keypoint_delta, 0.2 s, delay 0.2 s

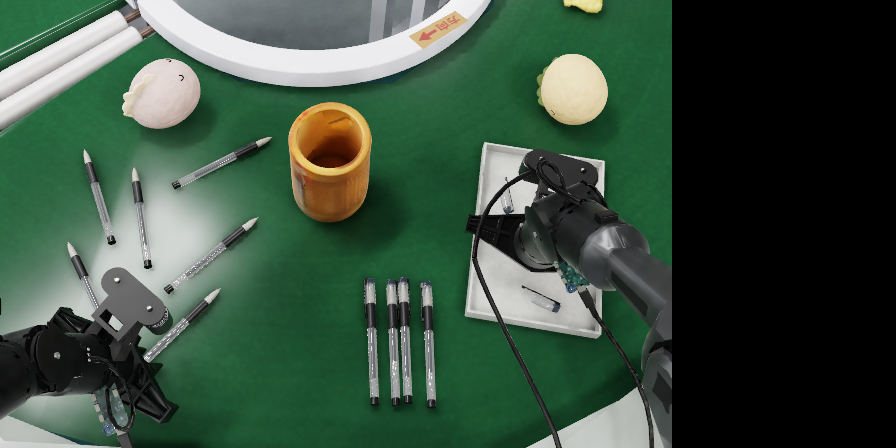R 245 833 387, 9 95 30, -95 0 31, 24. L -200 834 251, 24 93 29, -76 0 65, 20. Camera 850, 2 89 45, 100 -2 0

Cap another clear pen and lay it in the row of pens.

R500500500477500507523500492 L500500501515500486485500511
